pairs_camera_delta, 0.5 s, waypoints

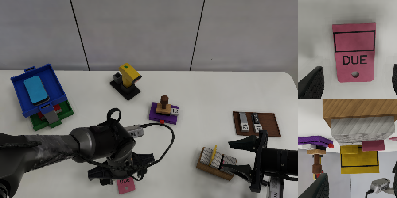R 217 152 634, -80 3 60, -39 74 -55, 61. L -66 209 651, 1 59 81, 96 -22 15, 67. Camera 688, 0 -59 -80

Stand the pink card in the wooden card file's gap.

R: grip=+1 | L: position x=-2 y=+19 z=+28 rotation rx=-0.5 ry=-0.6 rz=+0.2 grip=-1
